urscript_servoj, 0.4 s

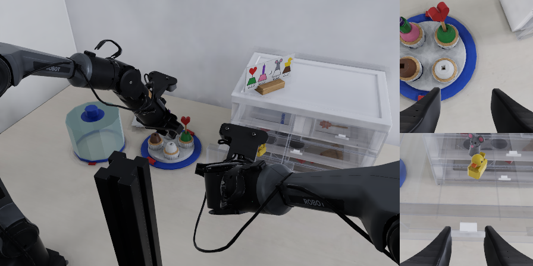R joints 61 90 -50 -66 50 108, 266 -47 180, 77 5 -64, 6 -100 0, 28. L joints -20 92 -56 -1 29 2, 371 183 152, 47 -15 -87, -29 -96 0, 44. Camera -199 -140 657, 72 30 -62, 38 -93 0
servoj([1.0655, 1.5723, -0.8662, -1.1481, 0.8663, 1.8932]) # right
rq_move(181) # right
servoj([-0.3542, 1.6136, -0.9836, -0.0201, 0.5057, 0.0310]) # left
rq_move(141) # left

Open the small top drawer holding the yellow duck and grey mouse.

servoj([1.0707, 1.5738, -0.8698, -1.1300, 0.8806, 1.8855]) # right
rq_move(210) # right
rq_move(138) # left
